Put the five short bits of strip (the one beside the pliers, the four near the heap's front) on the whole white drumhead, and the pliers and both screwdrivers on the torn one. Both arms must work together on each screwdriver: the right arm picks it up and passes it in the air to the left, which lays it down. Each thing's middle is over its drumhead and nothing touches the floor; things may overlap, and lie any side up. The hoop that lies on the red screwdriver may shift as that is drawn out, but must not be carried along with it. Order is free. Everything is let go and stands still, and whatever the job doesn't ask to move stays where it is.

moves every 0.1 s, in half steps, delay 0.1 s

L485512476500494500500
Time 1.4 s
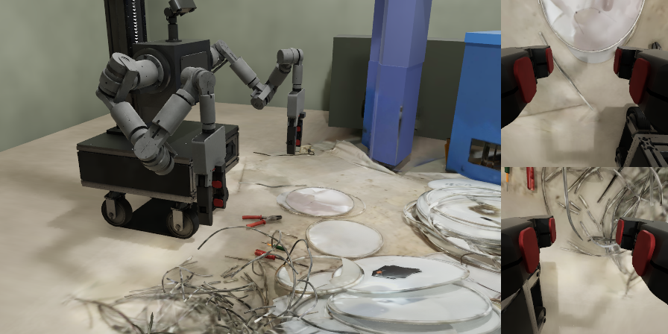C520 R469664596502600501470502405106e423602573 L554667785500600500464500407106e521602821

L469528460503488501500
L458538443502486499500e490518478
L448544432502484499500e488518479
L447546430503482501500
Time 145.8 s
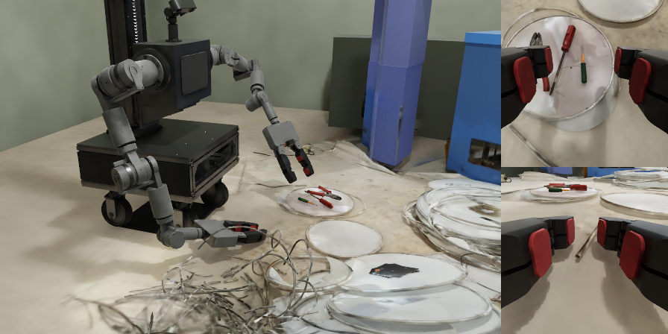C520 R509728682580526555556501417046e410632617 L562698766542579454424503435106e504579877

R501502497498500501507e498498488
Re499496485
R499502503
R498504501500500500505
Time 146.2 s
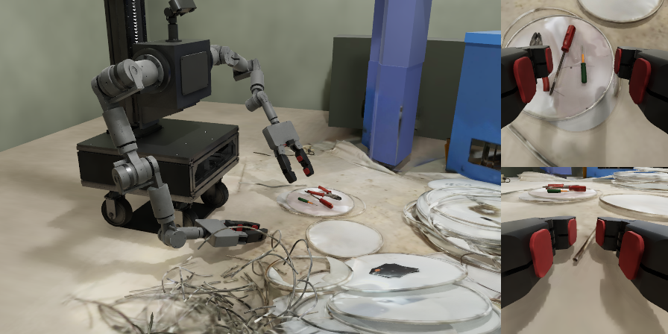C520 R510728681580526554556501417043e410632617 L562698766542579454424503435106e504579877

R498504501501500502511
R500504500e506496492
hold
hold
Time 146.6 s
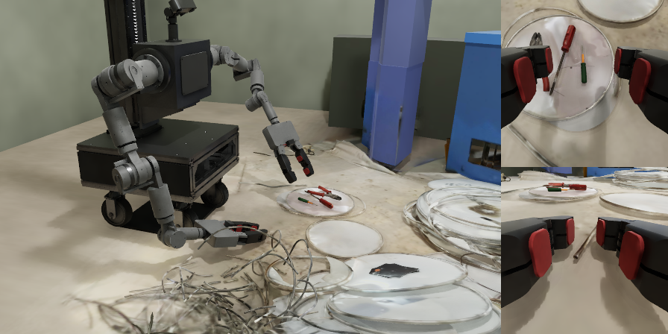C520 R510728681580526555556501417049e410632617 L562698766542579454424503435106e504579877

hold
R500500500
hold
hold
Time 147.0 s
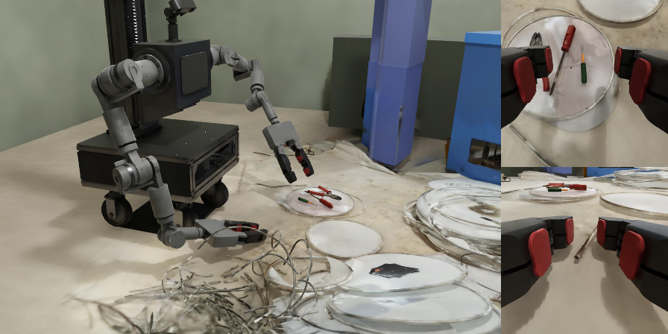C520 R510728682580526554556501417049e410632617 L562698766542579454424503435106e504579877

hold
hold
R500502500500500500460
R499504498500500500460
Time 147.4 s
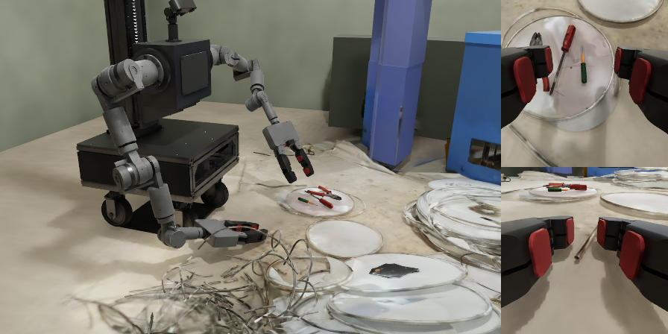C520 R510729681579527554556501417007e411632617 L562698766542579454424503435106e504579877

R499504498498500501496
R498506501
R500504500
hold
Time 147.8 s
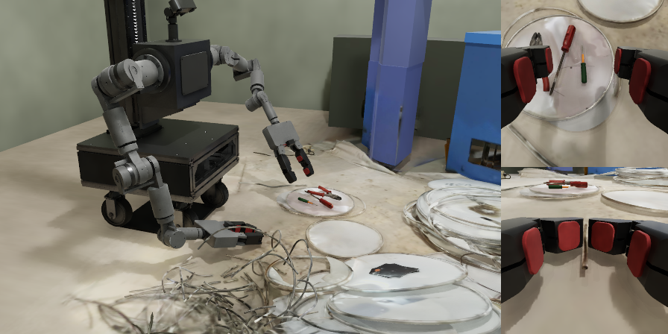C520 R510730681579527554556501417002e410632617 L562698766542579454424503435106e504579877

R497504499
R499504498
R500504500e507496491
R500504500e510494488
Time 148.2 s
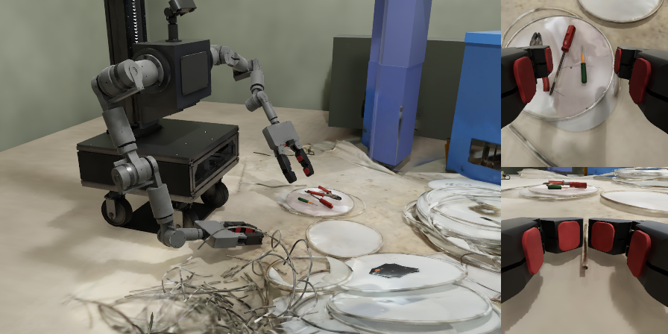C520 R510729681580527554556501417002e409632618 L562698766542579454424503435106e504579877

R499504498499500503499e503496486
Re498496484
R494504502
hold
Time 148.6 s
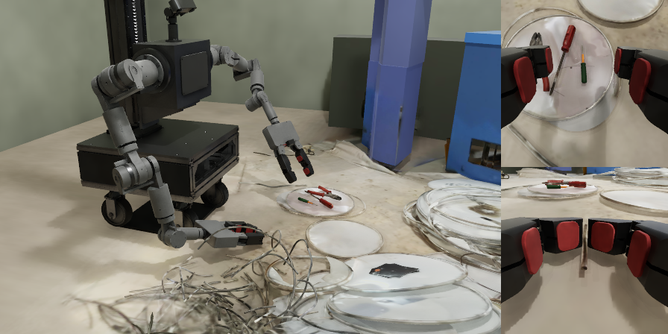C520 R510730681579528554556501417002e410632617 L562698766542579454424503435106e504579877

hold
hold
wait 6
R498498501
R501494502
